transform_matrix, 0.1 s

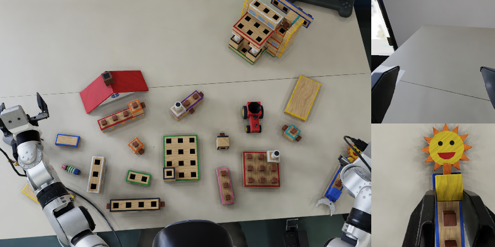R 219 -437 31, 39 -34 -86, -68 -74 -2, 24. L 433 406 119, 95 29 -14, 28 -96 -5, 83. Camera 69 12 950, 31 -2 -95, -8 -100 0
right matrix: 0.626 -0.676 0.389 0.219 -0.586 -0.737 -0.337 -0.437 0.514 -0.017 -0.858 0.031; gripper: 0.024
left matrix: 0.152 0.284 0.947 0.433 -0.005 -0.958 0.288 0.406 0.988 -0.048 -0.144 0.119; gripper: 0.083

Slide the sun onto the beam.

right matrix: 0.617 -0.681 0.394 0.218 -0.592 -0.731 -0.339 -0.437 0.519 -0.024 -0.854 0.028; gripper: 0.009
left matrix: 0.151 0.284 0.947 0.433 -0.004 -0.958 0.288 0.407 0.988 -0.048 -0.144 0.119
